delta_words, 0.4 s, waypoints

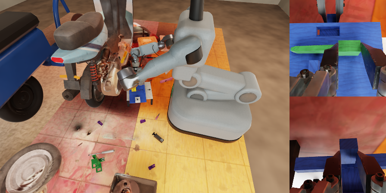R -85 1062 1100, 4 83 -56, 100 1 8, 18. L -52 987 1031, -6 76 64, 100 0 9, 25. Camera 1126, 0 76 65, 100 0 0

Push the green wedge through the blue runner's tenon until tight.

R up 8 near 1 tipaway 0 close 18 L right 0 close 25
